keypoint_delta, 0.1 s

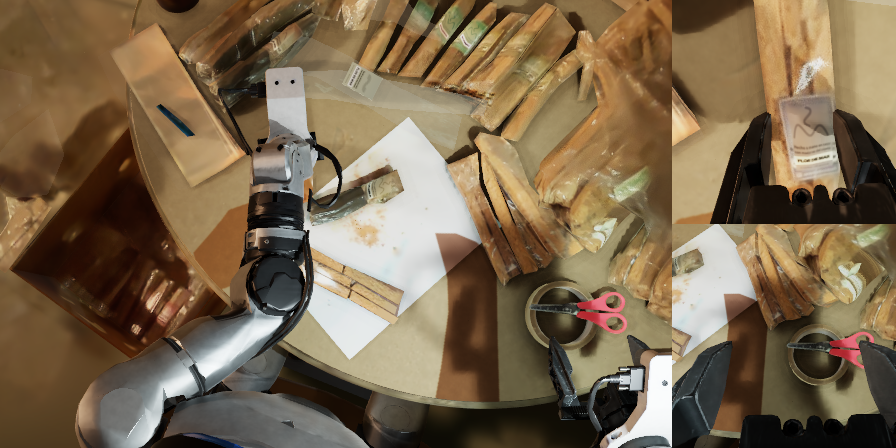R 281 666 -9, -6 61 79, 100 7 1, 84. L -65 842 279, -6 91 41, 99 0 13, 39. Camera 858, 0 98 19, 100 0 0

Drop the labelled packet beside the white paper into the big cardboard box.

L494455500460500494537500505
